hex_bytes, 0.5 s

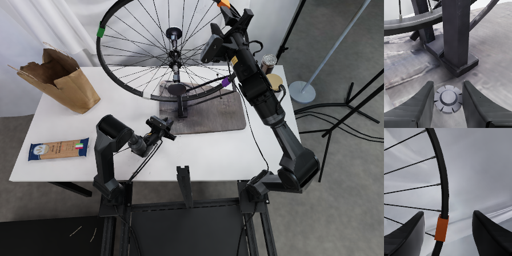R 67 394 533, -34 -13 93, 43 -90 3, 46. L -136 950 524, 45 38 81, 84 12 -53, 28. Camera 1021, -2 89 46, 100 2 0

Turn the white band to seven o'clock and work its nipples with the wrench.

8077FC8008008008008AF77083E84B7557AC724FFF
